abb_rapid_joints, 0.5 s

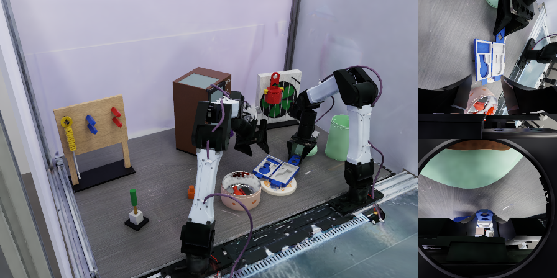R joints -4 106 65 -58 -13 56, 265 -257 30, -13 24 -96, -88 -48 0, 38. L joints -43 121 100 -39 34 -1, 291 -91 108, -8 -70 -71, -75 -42 50, 69. Camera -624 606 853, 75 -40 -52, -47 -88 0
T_ROB_R: MoveAbsJ [-4.1,106.0,64.7,-57.7,-13.3,56.4], vmax, fine, tool0;
T_ROB_R: g_MoveTo 38.1;
T_ROB_L: MoveAbsJ [-42.7,121.0,99.8,-38.5,34.4,-1.0], vmax, fine, tool0;
T_ROB_L: g_MoveTo 69.4;

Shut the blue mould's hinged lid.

T_ROB_R: g_MoveTo 0.0;
T_ROB_L: MoveAbsJ [-42.5,122.3,92.9,-30.0,37.1,-2.6], vmax, fine, tool0;
T_ROB_L: g_MoveTo 70.1;
